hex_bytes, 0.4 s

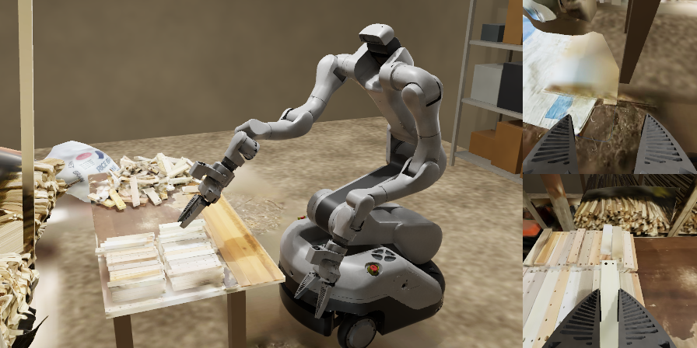R -267 757 1599, -62 75 -23, -34 0 94, 29. L 158 1033 1512, -43 87 -24, -46 1 89, 119. Base. Camera 869, 0 34 94, 100 0 0

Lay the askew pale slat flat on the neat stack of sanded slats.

7EE8077FE7EF7FC7F7FFF80080080080080080001A800800800
